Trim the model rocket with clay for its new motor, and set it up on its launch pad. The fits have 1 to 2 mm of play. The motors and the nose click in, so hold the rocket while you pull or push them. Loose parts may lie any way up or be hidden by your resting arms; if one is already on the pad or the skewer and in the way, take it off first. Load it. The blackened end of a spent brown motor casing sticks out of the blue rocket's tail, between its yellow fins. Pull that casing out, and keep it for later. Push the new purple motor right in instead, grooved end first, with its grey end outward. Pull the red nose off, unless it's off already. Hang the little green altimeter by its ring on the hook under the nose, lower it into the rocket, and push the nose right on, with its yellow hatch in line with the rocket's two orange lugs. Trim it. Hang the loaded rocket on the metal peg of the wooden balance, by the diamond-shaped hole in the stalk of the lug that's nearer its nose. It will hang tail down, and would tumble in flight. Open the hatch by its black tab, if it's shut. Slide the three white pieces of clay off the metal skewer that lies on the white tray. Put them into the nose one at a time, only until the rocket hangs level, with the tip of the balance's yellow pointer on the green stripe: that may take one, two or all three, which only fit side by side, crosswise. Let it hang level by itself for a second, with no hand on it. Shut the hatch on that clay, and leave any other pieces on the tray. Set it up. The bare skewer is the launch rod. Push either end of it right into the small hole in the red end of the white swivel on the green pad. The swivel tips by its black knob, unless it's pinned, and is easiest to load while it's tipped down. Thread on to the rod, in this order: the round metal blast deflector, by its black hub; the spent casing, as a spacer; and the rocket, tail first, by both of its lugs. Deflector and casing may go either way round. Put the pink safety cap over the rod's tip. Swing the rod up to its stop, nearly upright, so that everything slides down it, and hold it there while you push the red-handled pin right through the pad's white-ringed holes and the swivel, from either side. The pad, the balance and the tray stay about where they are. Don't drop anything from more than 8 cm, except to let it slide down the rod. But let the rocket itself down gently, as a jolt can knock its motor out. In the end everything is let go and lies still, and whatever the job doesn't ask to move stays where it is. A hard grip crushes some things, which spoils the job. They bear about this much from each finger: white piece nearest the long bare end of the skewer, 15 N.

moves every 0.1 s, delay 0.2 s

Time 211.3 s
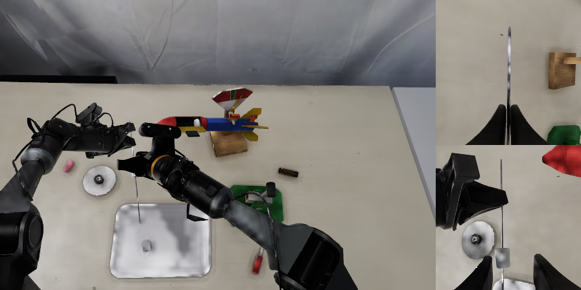C561 R469682335460576551592536518032 L456700357553576537577438516002

R489521491
R491519493
R492518494
R493517494
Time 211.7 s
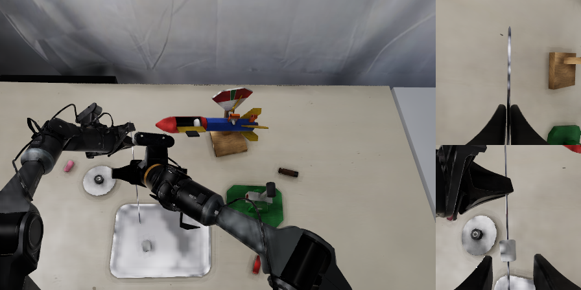C561 R466686332461576552592536517032 L456700357553576537577438516002

R493517493
R493517493
R494515494
R496513496
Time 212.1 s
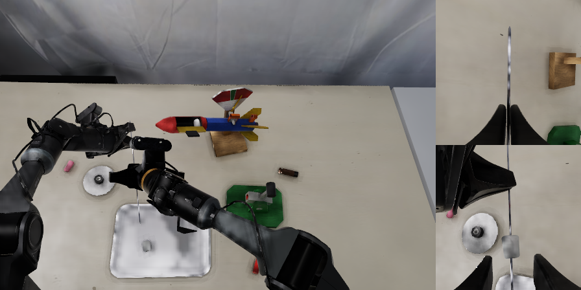C561 R465688331461576552592536517032 L456700357553576537577438516002

R497512497
R498511497
R498512497
R498511497
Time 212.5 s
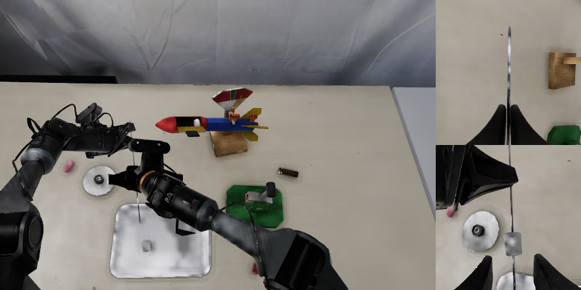C561 R464688331461576552592536517032 L456700357553576537577438516002

R498509498
R498505499
R499502499
hold
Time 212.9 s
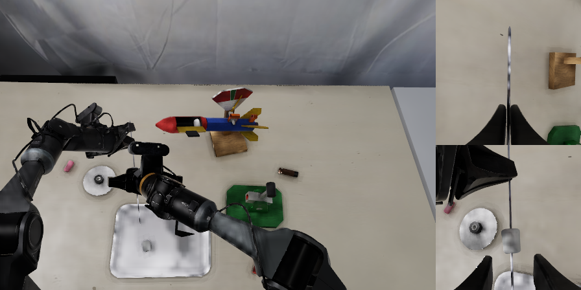C561 R464691330461577551592535518032 L456700357553576537577438516002

hold
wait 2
R497506506
R494511510501500500500
R492513512
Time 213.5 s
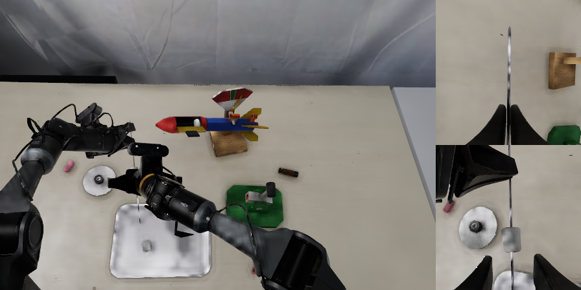C561 R463692330461577551592535518032 L456700357553576537577438516002

R493510513
R494505513
R495502512
R495500511
